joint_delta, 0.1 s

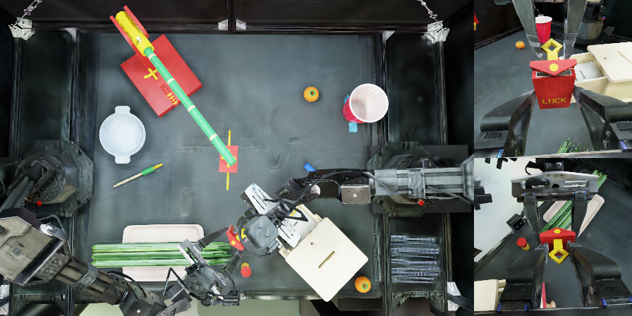R joints 2 -4 28 63 35 -83, -126 -26 203, -53 61 -59, 75 66 0, 25. L joints -42 25 12 82 73 -126, -144 -4 158, 61 -74 -27, -77 -64 0, 49. Camera -6 4 1005, 6 -2 -100, 0 -100 2

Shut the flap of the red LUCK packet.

R503503488495501506485 L490508499485500501456
